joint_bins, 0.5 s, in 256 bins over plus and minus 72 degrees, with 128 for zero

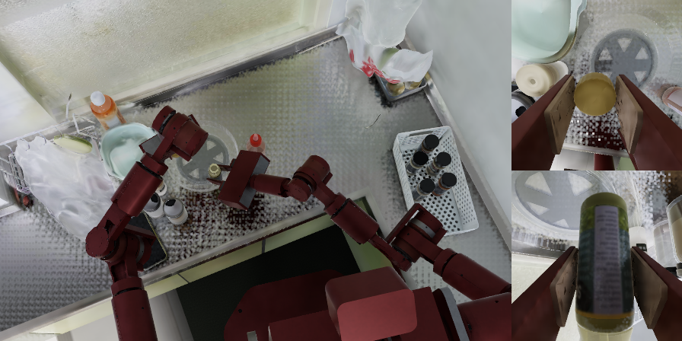R joints 149 -116 -117 -45 23 52 160, 497 182 105, 47 64 -61, -80 60 1, 33. L joints 4 85 -27 -60 -61 104 -68, 557 269 179, 11 4 -99, 35 -94 0, 27. Camera 66 167 1497, 29 -6 -96, -22 -98 0

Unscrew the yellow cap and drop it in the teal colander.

135 128 114 148 145 113 126 0 129 118 132 153 133 105 156 0
